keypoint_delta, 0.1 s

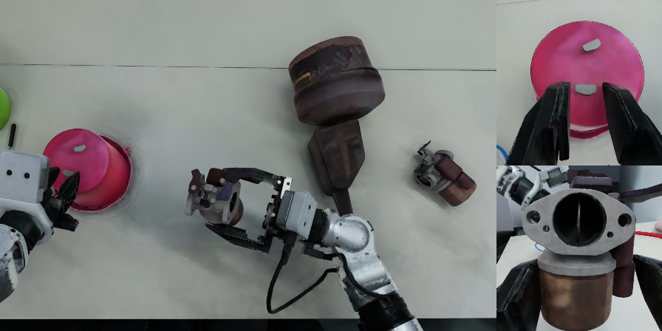R -15 584 92, -96 -12 27, 27 1 96, 67. L -228 614 128, 15 66 73, 98 -1 -20, 26. Camera 721, 3 97 23, 100 -3 0

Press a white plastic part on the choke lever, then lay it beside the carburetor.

R500500500511500539489500461 L501500499473501505524500495
